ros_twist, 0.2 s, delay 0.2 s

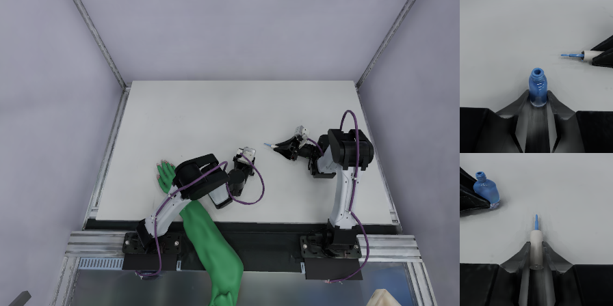R 398 -153 16, 37 93 -3, 93 -37 -3, 16. L 355 -37 25, 94 -33 -3, -33 -94 0, 20. Camera -164 13 945, 50 3 -87, 2 -100 -2

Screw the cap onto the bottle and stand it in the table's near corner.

right_twist: {linear: {x: -0.051, y: -0.012, z: -0.031}, angular: {x: -0.66, y: 0.63, z: -0.03}}
right_gripper: {position: 0.000}
left_twist: {linear: {x: 0.000, y: 0.000, z: 0.000}, angular: {x: 0.00, y: 0.00, z: 0.00}}
left_gripper: {position: 0.000}
